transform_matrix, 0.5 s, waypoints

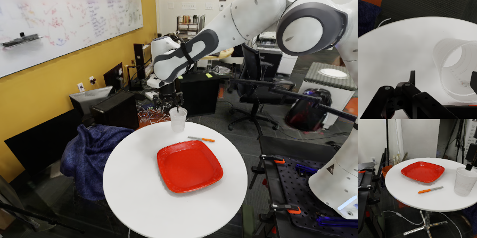R 659 -246 116, -9 -3 -100, -95 -31 10, 74. Camera 461 462 601, 17 -79 -58, -98 -22 1
matrix: 0.311 -0.946 -0.093 0.659 -0.950 -0.309 -0.029 -0.246 -0.002 0.098 -0.995 0.116; gripper: 0.074

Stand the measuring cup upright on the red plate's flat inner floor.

matrix: 0.313 -0.945 -0.097 0.662 -0.950 -0.312 -0.028 -0.251 -0.004 0.100 -0.995 0.095; gripper: 0.005
